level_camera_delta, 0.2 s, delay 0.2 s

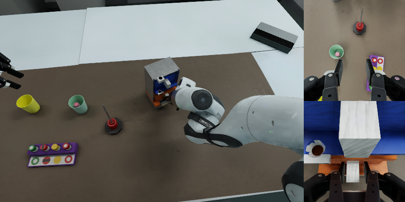R 76 750 467, -26 80 54, 89 -1 45, 38. L -421 417 324, 49 87 9, 18 0 -98, 42. Camera 810, 0 86 51, 100 0 0

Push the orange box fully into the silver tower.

R491495514502500503501 L500500500500500500499
